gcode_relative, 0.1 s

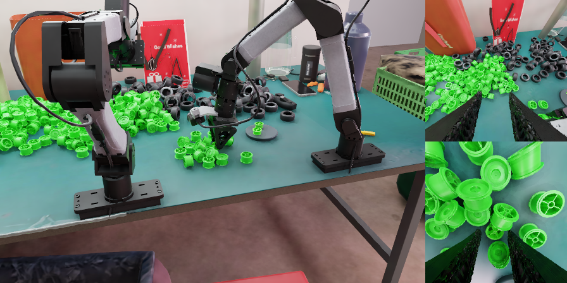R 182 10 23, 0 19 -98, 100 -4 -1, 45. L 303 228 243, 78 -21 -59, -27 -96 0, 47. Camera -727 307 547, 84 -26 -48, -30 -96 0

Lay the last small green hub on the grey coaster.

T1 G91 G1 X0.0 Y0.0 Z0.0 A0.0 B0.0 C0.0 S44.5
T2 G91 G1 X0.0 Y0.0 Z0.0 A0.0 B0.0 C0.0 S48.3
